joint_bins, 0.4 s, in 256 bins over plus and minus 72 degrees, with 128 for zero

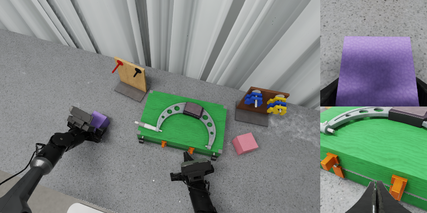R joints 45 91 -45 48 -24 -34, 350 -27 74, 80 43 -42, 47 -88 -1, 0. L joints 14 89 -46 -56 23 71, 374 348 32, 66 -15 -73, -20 -98 2, 71. Camera 156 12 807, 43 13 -89, 29 -96 0

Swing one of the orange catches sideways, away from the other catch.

121 127 131 111 130 141 0 129 121 121 150 138 104 183
